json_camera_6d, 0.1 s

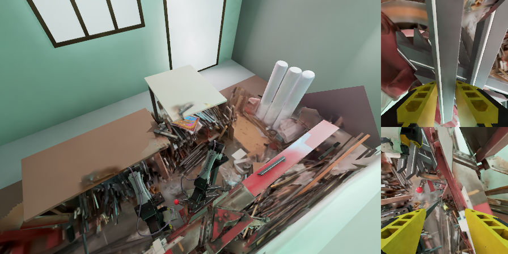R -132 558 1069, 48 47 74, 23 75 -62, 70. L 68 495 1265, 1 63 77, -15 -77 63, 27. Camera 1349, 0 -65 -76
{"right": {"position": [-0.132, 0.558, 1.069], "rotation": [0.847, -0.469, -0.250, 0.230, 0.748, -0.622], "gripper": 0.070}, "left": {"position": [0.068, 0.495, 1.265], "rotation": [-0.989, 0.122, -0.081, -0.146, -0.765, 0.627], "gripper": 0.027}}

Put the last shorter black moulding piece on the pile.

{"right": {"position": [-0.132, 0.558, 1.069], "rotation": [0.847, -0.469, -0.250, 0.230, 0.748, -0.622], "gripper": 0.070}, "left": {"position": [0.066, 0.507, 1.275], "rotation": [-0.989, 0.117, -0.087, -0.146, -0.760, 0.633], "gripper": 0.000}}
